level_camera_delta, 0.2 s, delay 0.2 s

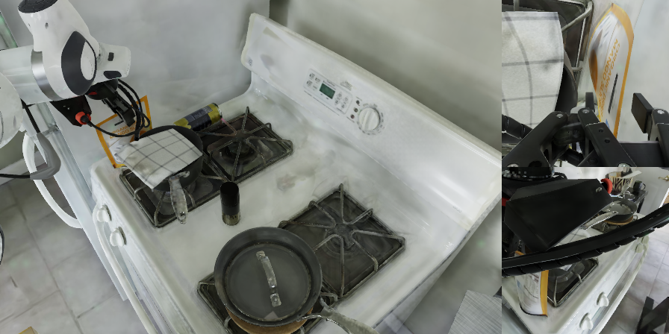R -308 618 723, 12 96 27, -72 -10 69, 42. Camera 791, 0 74 67, 100 0 0

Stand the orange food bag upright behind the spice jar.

R500503499502500499499
